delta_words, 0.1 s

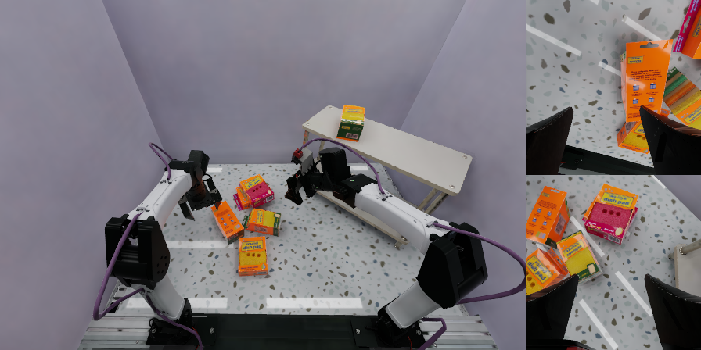R 100 593 510, -67 50 55, 63 -1 77, 87. L -228 667 462, -12 96 26, 87 -2 49, 87. Camera 809, -2 72 70, 100 2 0

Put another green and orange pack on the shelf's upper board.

R left 37 down 37 near 9 tipaway 1 ccw 12 tipleft 1 L right 20 down 6 away 17 tipnear 1 ccw 1 tipleft 1
